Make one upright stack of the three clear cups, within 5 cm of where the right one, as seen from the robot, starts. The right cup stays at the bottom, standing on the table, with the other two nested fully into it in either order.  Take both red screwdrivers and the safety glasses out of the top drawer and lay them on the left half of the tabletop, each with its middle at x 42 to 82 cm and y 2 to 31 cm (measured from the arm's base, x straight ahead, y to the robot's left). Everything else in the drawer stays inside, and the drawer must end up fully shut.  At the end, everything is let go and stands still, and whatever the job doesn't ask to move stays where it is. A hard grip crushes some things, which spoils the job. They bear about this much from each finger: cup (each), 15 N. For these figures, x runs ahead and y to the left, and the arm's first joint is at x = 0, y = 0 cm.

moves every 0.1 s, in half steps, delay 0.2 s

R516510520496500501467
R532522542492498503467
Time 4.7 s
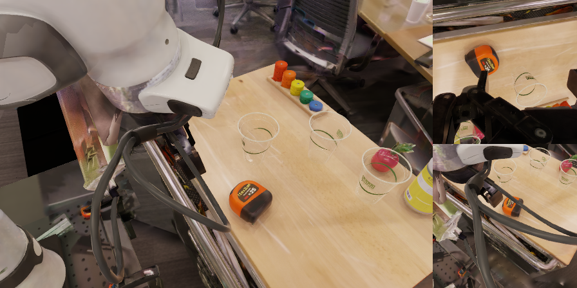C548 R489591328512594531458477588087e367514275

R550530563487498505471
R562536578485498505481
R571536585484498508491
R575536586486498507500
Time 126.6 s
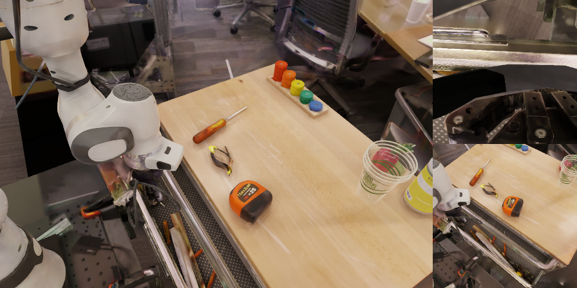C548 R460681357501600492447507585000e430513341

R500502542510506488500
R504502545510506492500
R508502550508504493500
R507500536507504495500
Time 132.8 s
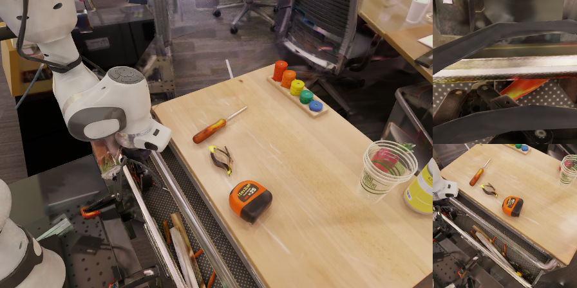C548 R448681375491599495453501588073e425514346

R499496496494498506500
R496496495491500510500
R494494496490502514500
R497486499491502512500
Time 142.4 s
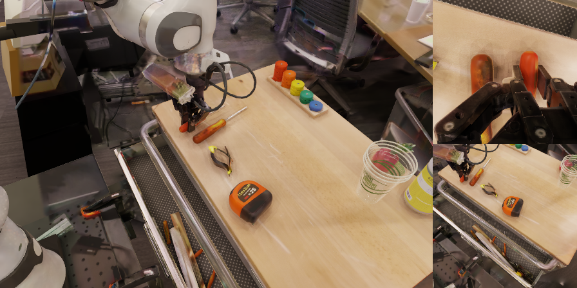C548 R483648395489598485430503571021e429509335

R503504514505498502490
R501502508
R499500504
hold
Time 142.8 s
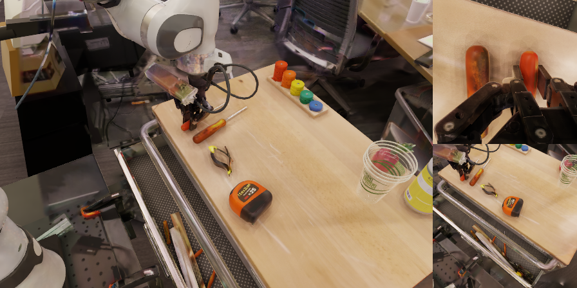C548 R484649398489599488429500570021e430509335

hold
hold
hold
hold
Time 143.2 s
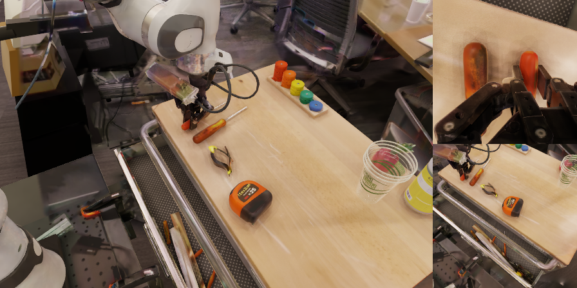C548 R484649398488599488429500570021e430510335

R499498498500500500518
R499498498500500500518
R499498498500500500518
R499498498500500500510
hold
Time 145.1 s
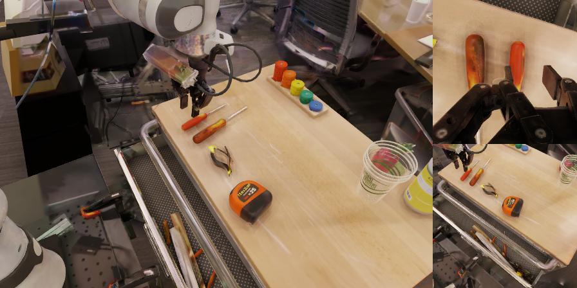C548 R483636399489599491430499572039e426506328

R419506440498514488500
R418510442500516487500
R413510440502516487460
R411510441502518487460
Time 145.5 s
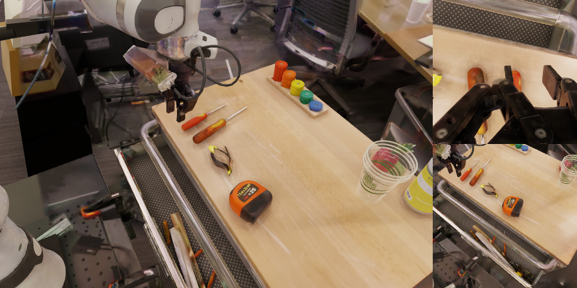C548 R473637392490599489435502576039e422502320

R413508442503516486464
R412512444503516486474
R411516447503516486484
R414518450503516486494
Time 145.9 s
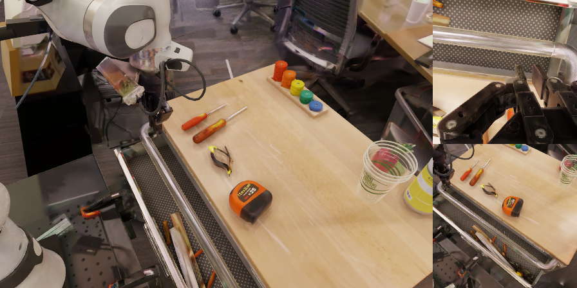C548 R461639384494599489441505581006e417500311

R414528456502514482500
R414536463501512480500
R419542470501510480500
R422552479500508481500
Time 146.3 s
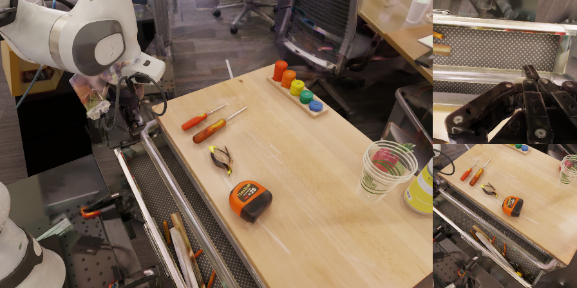C548 R449643377500599489447509584000e413499305

R427560486499506479500
R434560494498504482500
R437572501495504481500
R439580507495502481500
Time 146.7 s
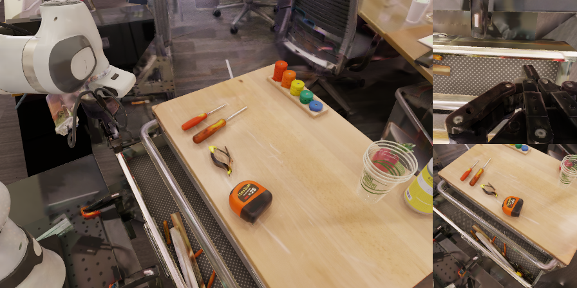C548 R438650374510599488450515585000e411499307

R450572509495502485500
R451580518493504486500
R454584527492504484500
R466568529496504489500
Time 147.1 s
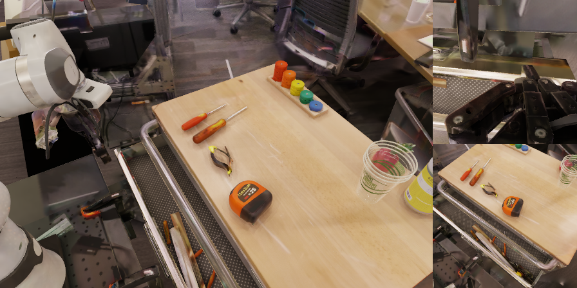C548 R430659373519597485452523585000e412500318

R467576537491504486500
R474582546488504483500
R483568540488504483500
R489570546487504481500
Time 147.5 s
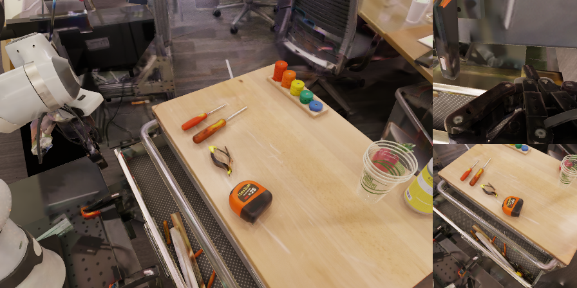C548 R426667377525595481455529585000e415505331

R499572549486504479500
R513562548489502483500
R523552545493502486500
R532538535496502489500
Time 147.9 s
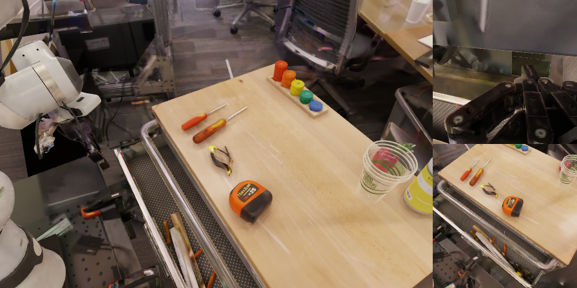C548 R425675383532592475459537583000e417511344

R538524529497502491500
R542518527502506487500
R542514527504508482500
R550516533508516474500
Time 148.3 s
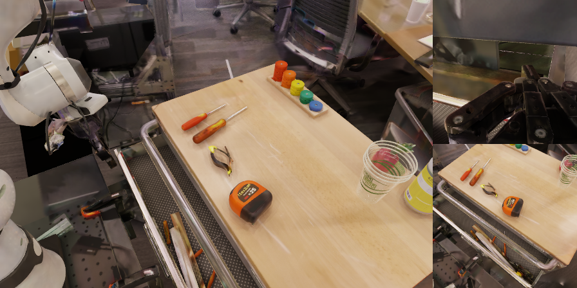C548 R429678387533590473461539584000e417516350

R562518542509522467500
R570520547512524462500
R576522551513526459500
R578522553514526461500e491550552
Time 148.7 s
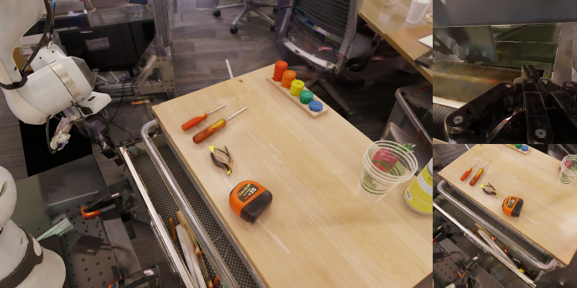C548 R434679391540588473474539588000e417519353

R578522553512526462500e493552551
R580520552512524464500
R581520549512522464500
R576518545509518467500
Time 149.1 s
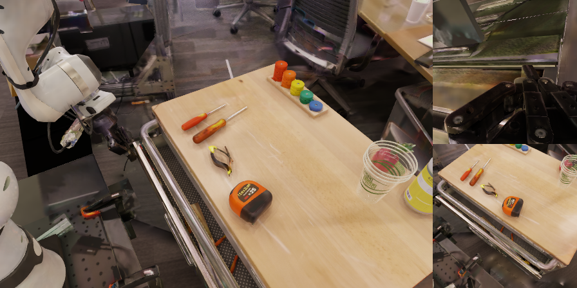C548 R443681396549582471493537593000e416523358

R568518541508516469500
R555514535506510476500
R545512531504506482500
R539508524503502486500
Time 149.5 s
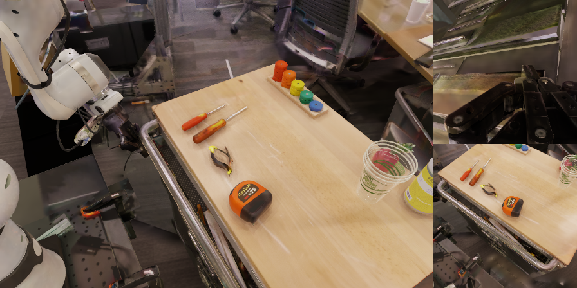C548 R451682400555577469507533594000e416527362

R536506523502500489500
R534504524502498489500
R536502523502496489500
R537500525502496489500
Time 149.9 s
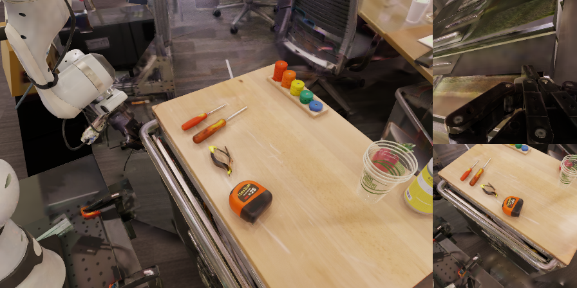C548 R454683402556576468510532594000e416529364

R537498525502496489500
R534496524502496489500
R534496524502496489500
R534494524500494489500
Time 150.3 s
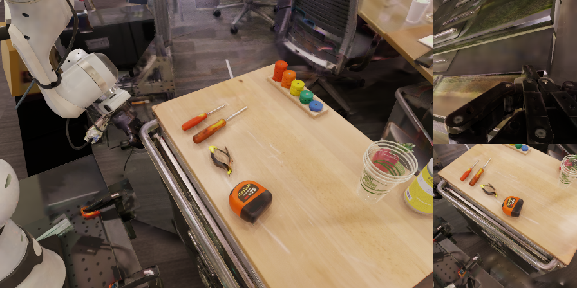C548 R456683404557576469510531594000e416530364

R534494524500494489500
R534494524500494489500
R534494524500494489500
R534494524500494489500
R534494524500494489500
R534494524500494489500
R534494524500494489500
R534494524500494489500
R534494524500494489500
R517494513501496491500
R499492504501496491500
R481490494499496492500
R462488484500496494500
R449484470501496497540
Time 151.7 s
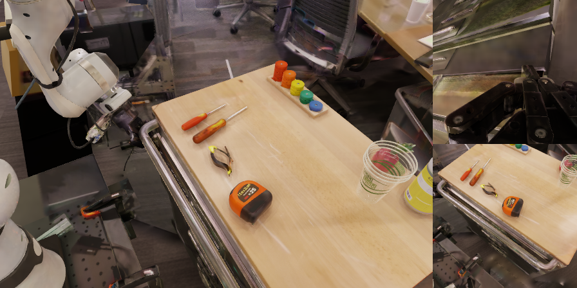C548 R456682404558576469510531595000e416530364

R441478455501494502540
R445464437503488509540
R451456428506484517540
R464458436508486516540
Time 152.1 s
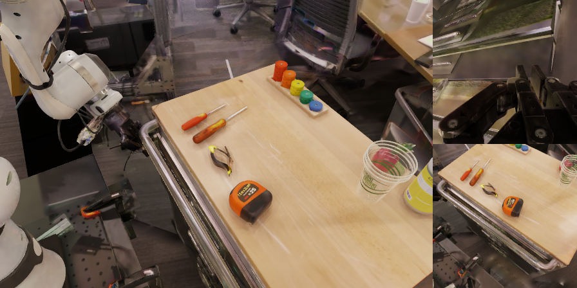C548 R449682400558576470506532594022e414527362

R471458438509486518540
R477462447507486519540
R480468450506486517536
R482472456505486515527
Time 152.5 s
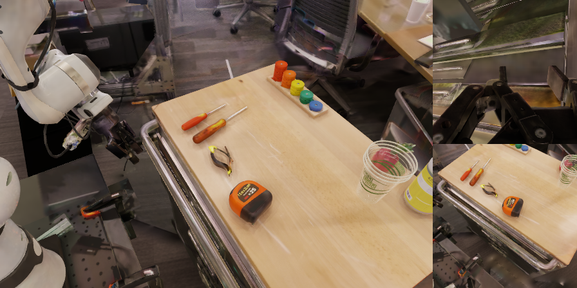C548 R444677393553581476499530596060e414520355

R485476463505486513517
R485480469504488511508
R487482475503490509500
R489484476503490509500
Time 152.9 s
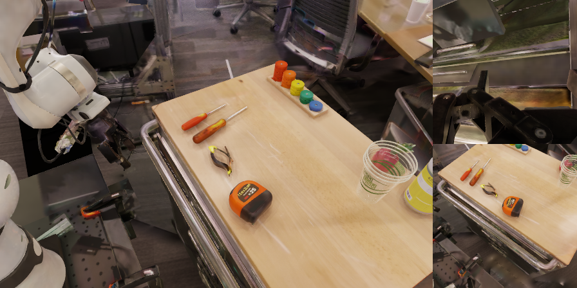C548 R442674388549585479492528596087e415515349

R490484478503490509500
R492484477503490509500
R493486481503492508500
R495490487502494506500
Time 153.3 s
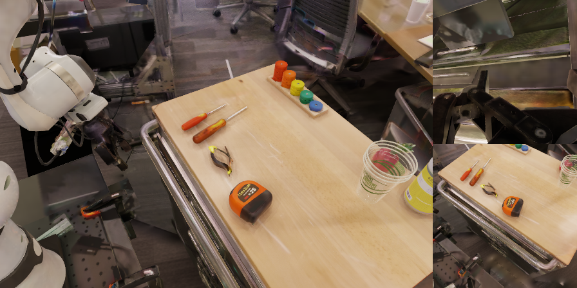C548 R440673385546587481489527596087e415512345

R497492491501494504500
R497496492501494504500
R498498494
R498498494
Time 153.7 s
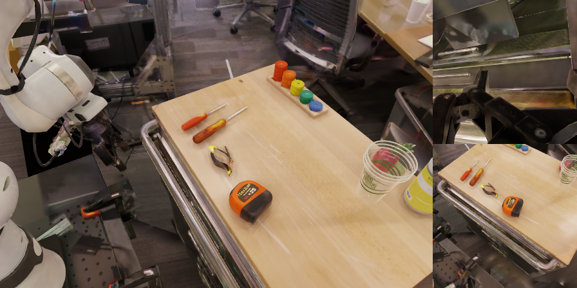C548 R440672384546587482488526596087e415511343

R500496494
R501496496
R501496497
hold
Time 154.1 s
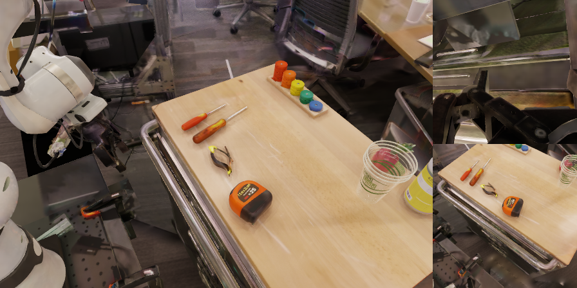C548 R440672384545588483485526596087e415511343

hold
hold
hold
hold
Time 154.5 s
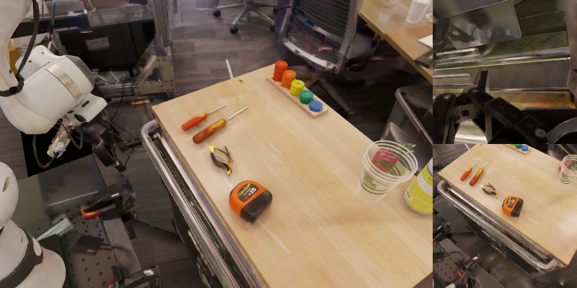C548 R440671384545588484485525596087e415510342

hold
hold
hold
hold
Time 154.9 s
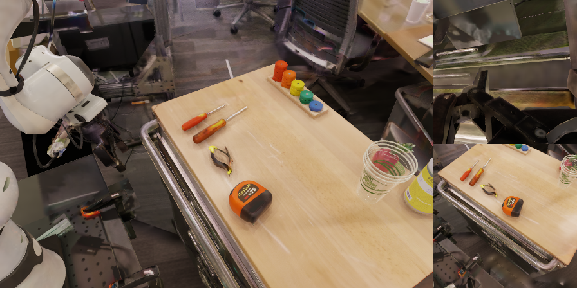C548 R440671384545588484485525596087e415510342

hold
hold
hold
hold
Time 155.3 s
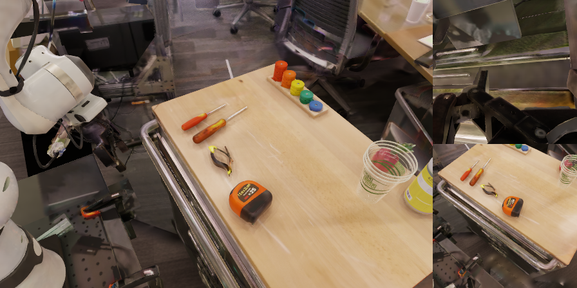C548 R440671384545588484485525596087e415510342

hold
hold
hold
hold
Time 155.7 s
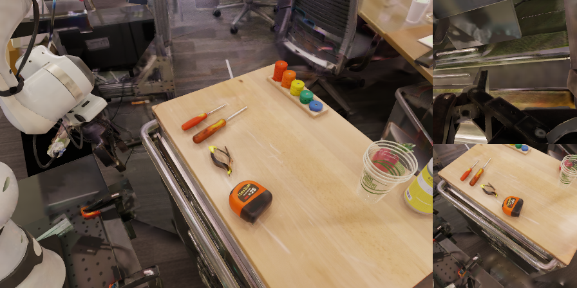C548 R440671384545588484485525596087e415510342

done
